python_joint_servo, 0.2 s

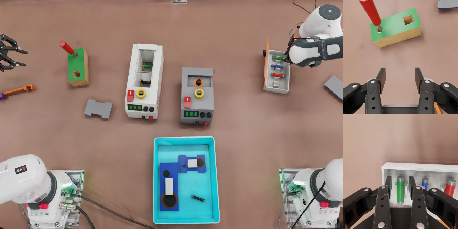R joints -7 24 8 -127 -16 158 117, 582 -502 52, 13 -3 -99, -97 19 -14, 31. L joints 23 14 7 -121 -41 117 152, 519 662 168, 13 -56 -82, -98 7 -20, 50. Camera -38 27 1054, 32 1 -95, -1 -100 -1
right.servo_j([-0.120, 0.418, 0.143, -2.210, -0.271, 2.752, 2.041])
right.gripper.move(0.031)
left.servo_j([0.398, 0.251, 0.122, -2.112, -0.722, 2.045, 2.657])
left.gripper.move(0.050)

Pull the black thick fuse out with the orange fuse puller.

right.gripper.move(0.032)
left.servo_j([0.463, 0.330, 0.144, -2.038, -0.771, 1.960, 2.704])
left.gripper.move(0.049)
